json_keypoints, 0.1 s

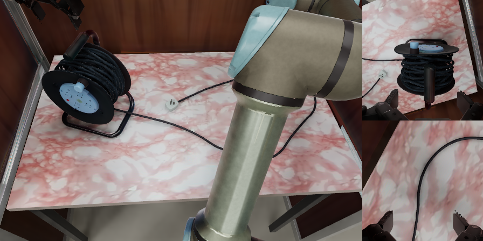R 724 -446 140, -1 0 -100, -88 -47 1, 87. L 523 147 405, 20 -7 -98, 34 94 0, 88. Camera -29 -83 779, 57 -7 -82, -7 -100 3
{"right": {"points": [724.2, -445.2, 259.7, 771.1, -420.4, 139.4, 676.1, -470.7, 140.0]}, "left": {"points": [499.5, 155.7, 521.9, 541.5, 197.5, 404.4, 504.4, 96.5, 404.6]}}

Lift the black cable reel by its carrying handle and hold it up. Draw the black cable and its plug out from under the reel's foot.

{"done": true}
